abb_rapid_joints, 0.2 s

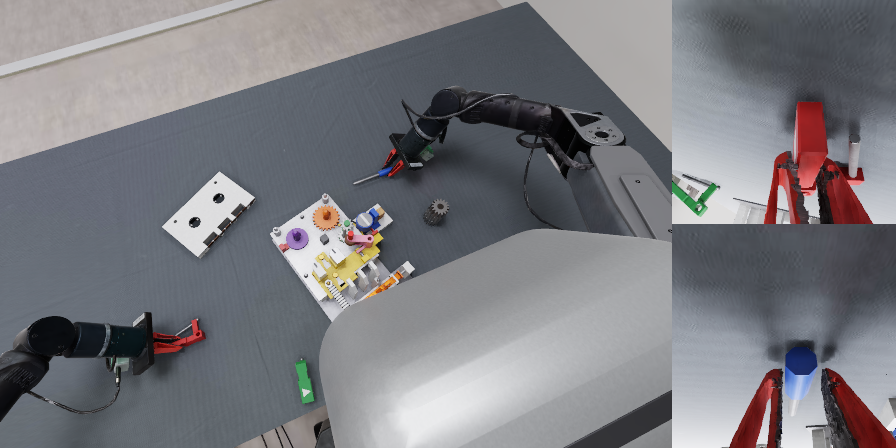R joints 21 145 -115 16 -59 113, 537 -241 17, 1 46 -89, -100 3 0, 19. L joints -14 115 -89 -23 65 -105, 333 378 24, -21 -50 -84, 97 -4 -22, 11. Camera 169 76 773, 34 -15 -93, -40 -91 0
T_ROB_R: MoveAbsJ [21.3,145.0,-114.6,16.2,-59.1,113.0], vmax, fine, tool0;
T_ROB_R: g_MoveTo 18.6;
T_ROB_L: MoveAbsJ [-13.6,115.1,-89.2,-22.7,65.1,-104.8], vmax, fine, tool0;
T_ROB_L: g_MoveTo 10.6;

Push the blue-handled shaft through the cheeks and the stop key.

T_ROB_R: MoveAbsJ [21.3,145.1,-114.9,16.2,-59.2,112.9], vmax, fine, tool0;
T_ROB_R: g_MoveTo 0.0;
T_ROB_L: g_MoveTo 0.0;
